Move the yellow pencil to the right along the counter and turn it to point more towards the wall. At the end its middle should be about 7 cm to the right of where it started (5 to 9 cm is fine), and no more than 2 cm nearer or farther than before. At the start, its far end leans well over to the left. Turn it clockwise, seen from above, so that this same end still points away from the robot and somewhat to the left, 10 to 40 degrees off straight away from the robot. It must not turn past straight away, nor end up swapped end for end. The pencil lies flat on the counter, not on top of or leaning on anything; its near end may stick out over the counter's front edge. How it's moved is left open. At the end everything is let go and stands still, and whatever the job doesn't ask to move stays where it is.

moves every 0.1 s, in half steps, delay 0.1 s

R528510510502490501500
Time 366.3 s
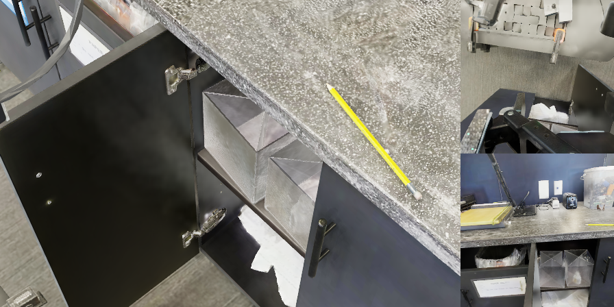C555 R444615335500599485424510565089e387517245

R559518520502480501500
R604532538503464503500
R642544551505452504500
R666552561503446505500
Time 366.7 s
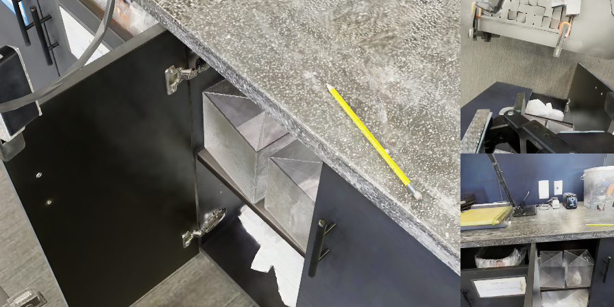C555 R451617337501599487418509556089e391516248

R675556566503444505500
R677558570503442505500
R677558572503440505500
R674558573505440504500
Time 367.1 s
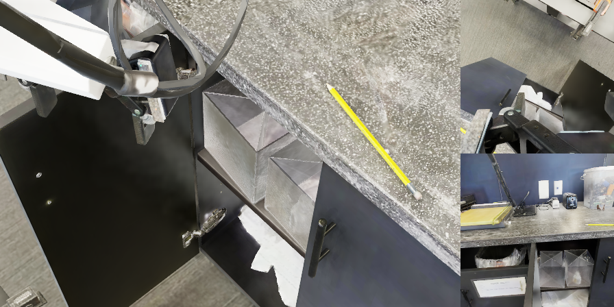C555 R474625345502599490405505532089e406517261

R675560574505440504500
R674562573505440504500
R677564572505440504500
R677568572506440502500
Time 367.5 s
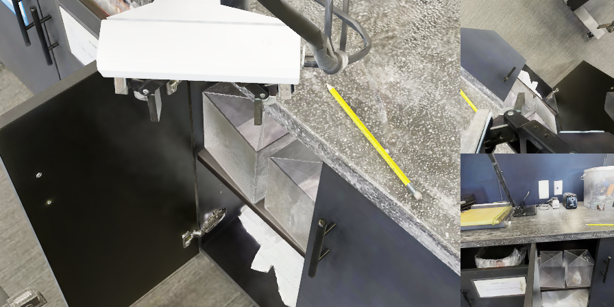C555 R497634353502600494400502503089e423523274

R677570572506440502500
R674576573507438504500
R674580573507438504500
R652574568506446502500
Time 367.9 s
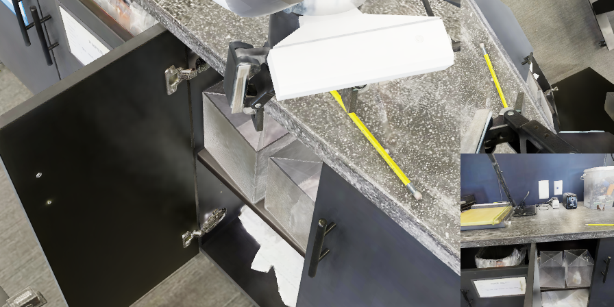C555 R520645361501600497404501474089e439534284

R630568560505454504500
R586542544502470504500
R552518531500482503500
R527498520500490503500
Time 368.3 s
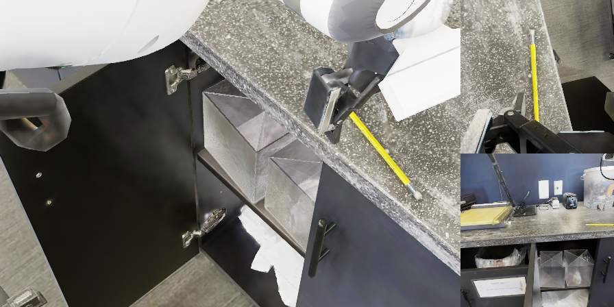C555 R536656367501600500411500455089e452549291

R515486513500492500500
R509484508
R509488502
R507492501
